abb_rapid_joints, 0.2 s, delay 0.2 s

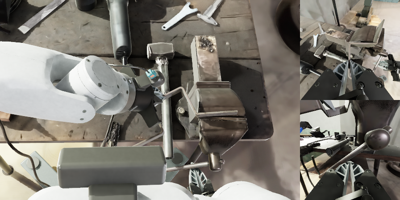R joints 19 96 -74 -114 12 -39 30, 163 -217 0, 97 17 -15, 17 -99 1, 0. L joints -10 -56 16 -132 -113 27 33, 289 -115 157, 28 -63 -73, -92 -40 0, 5. Camera -8 7 847, 39 -13 -91, -5 -99 12
T_ROB_R: MoveAbsJ [19.1,96.1,-74.4,-114.0,12.1,-38.5,29.6], vmax, fine, tool0;
T_ROB_R: g_MoveTo 0.0;
T_ROB_L: MoveAbsJ [-10.0,-55.7,16.4,-131.9,-112.8,26.9,32.6], vmax, fine, tool0;
T_ROB_L: g_MoveTo 4.9;

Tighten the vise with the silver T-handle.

T_ROB_R: MoveAbsJ [6.5,101.4,-79.5,-130.4,7.7,-35.7,27.0], vmax, fine, tool0;
T_ROB_L: MoveAbsJ [-10.0,-55.8,16.5,-131.9,-112.8,27.1,32.6], vmax, fine, tool0;
T_ROB_L: g_MoveTo 0.0;
